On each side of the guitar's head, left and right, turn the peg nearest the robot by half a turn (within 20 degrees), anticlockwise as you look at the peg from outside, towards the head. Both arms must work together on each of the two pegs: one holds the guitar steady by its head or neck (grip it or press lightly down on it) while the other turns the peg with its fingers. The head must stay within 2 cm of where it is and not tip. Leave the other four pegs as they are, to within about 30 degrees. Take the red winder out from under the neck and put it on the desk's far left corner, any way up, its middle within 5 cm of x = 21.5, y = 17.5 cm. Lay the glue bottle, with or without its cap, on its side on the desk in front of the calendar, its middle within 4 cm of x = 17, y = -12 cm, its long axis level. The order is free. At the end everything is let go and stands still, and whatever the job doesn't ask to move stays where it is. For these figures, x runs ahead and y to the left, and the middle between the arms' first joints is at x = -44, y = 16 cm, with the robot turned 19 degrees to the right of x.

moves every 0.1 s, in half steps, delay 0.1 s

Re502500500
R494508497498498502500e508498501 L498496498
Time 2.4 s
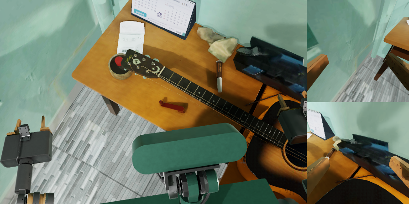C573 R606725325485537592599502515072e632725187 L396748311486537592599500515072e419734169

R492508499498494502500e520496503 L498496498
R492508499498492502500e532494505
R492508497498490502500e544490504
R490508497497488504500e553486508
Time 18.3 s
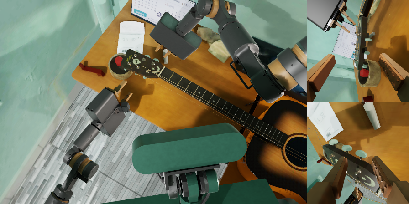C573 R505740367463593498581531450028e560640305 L480741335556514582520593470054e412742205

L612514482541500524500
L597512512530500518500
L581508540517500510500
L561498557510500503500
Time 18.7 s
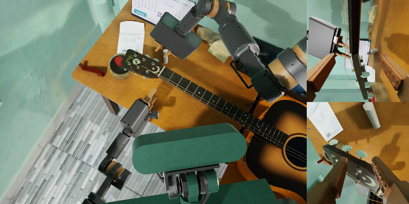C573 R505740367463593497580531449028e560641305 L500744333555503583505600494054e431742200

L544496561
L531498553
L526496544
L518498531
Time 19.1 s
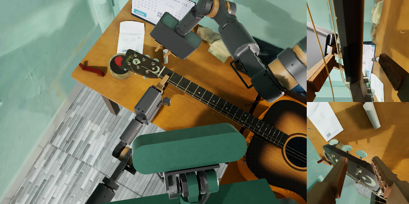C573 R505740367463593497580531449028e560641305 L510744344555500583503600498054e441740212

L511496520
L505500509
hold
hold
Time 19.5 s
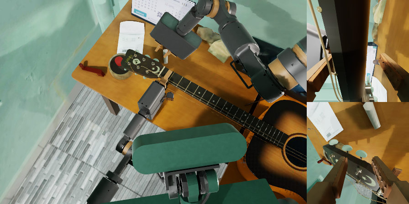C573 R505740367463593497580531449028e560641305 L513744348555500584503600499054e444738216

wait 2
R494504499 L500500500498500502495
R490510499 L500498500498500502495
R490514497 L500498500500500500491
R490514497 L500500500500500500491
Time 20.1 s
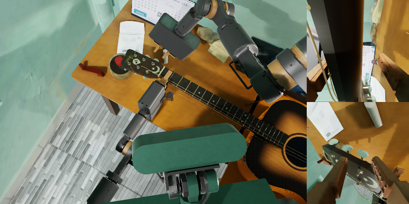C573 R504741367462593497580531449028e560642305 L513745349555501584502600497051e444738216

R492512499 L500500500500500500491
R494508499 L500498500500500500491
R498504500 L500500500500500500491
L500500500500500500491
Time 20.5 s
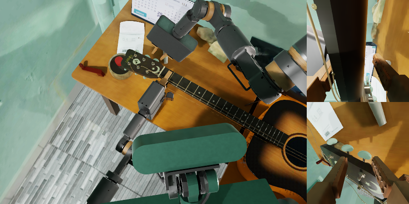C573 R502744367462593497580531449028e560644306 L513744349555501584503600498038e444738216

L500500500500500500491
L500500500500500500491
L500500500500500500491
L500500500500500500491
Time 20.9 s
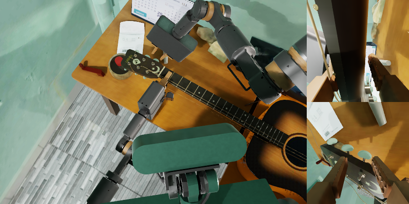C573 R502744367462593497580531449028e560645306 L513744349555500584503600498026e444738216

L500500500500500500491
L500500500500500500491
L500500500500500500495
R498508500498500500500 L500500500500500500495
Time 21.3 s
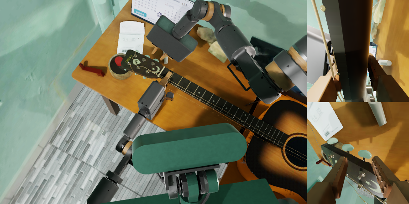C573 R502744367462593497580531449028e560645306 L513744349555500584503600498022e444738216

R496516501 L500500500500500500495
R498516502 L500500500500500500505
R498512500
R496512499
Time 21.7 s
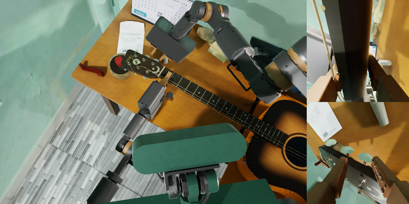C573 R501746367462593497580531449028e561648307 L513744349555500584503600498022e444738216

R496512499
R498510498
R498510498
R498510498
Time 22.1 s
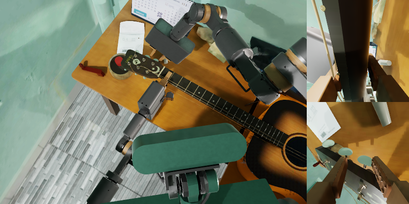C573 R501748367462593497580531449028e562650307 L513744349555500584503600498022e444738216

R498510498
R500506500
hold
hold
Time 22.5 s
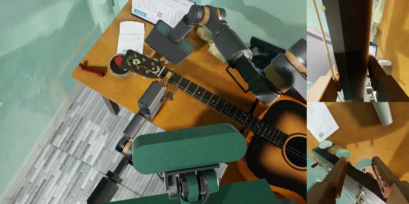C573 R500750366462593496580531449028e562652307 L513744349555500584503600498022e444738216

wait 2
R500502500
R498506500
R498508500
R496508499
R494506501
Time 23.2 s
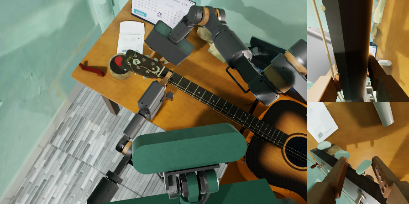C573 R500751366462593496580530448028e563653307 L513744349555500584503600498022e444738216

R494504501
R500504498
R505504497
R509504495
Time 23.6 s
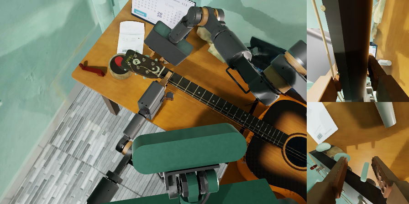C573 R500752367463593497580530448028e563655308 L513744349555500584503600498022e444738216

R509502495
R505500497
hold
hold
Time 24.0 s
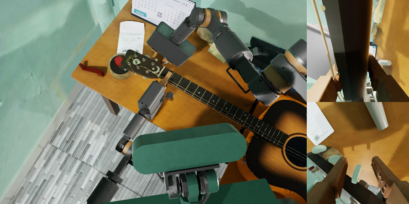C573 R502753366463593497580530448028e562653307 L513744349555500584503600498022e444738216

hold
R496500497500500500472
R494500497500500500472
R496500497500500500481
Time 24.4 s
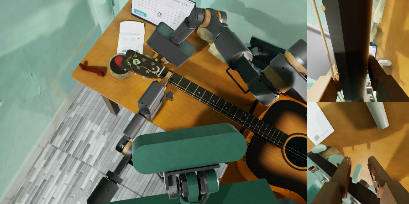C573 R502753366463593497580530448014e562653307 L513744349555500584503600498022e444738216

R498500500500500500492
R500500500500500500495
R500500500500500500495
R500500500498500500495
hold
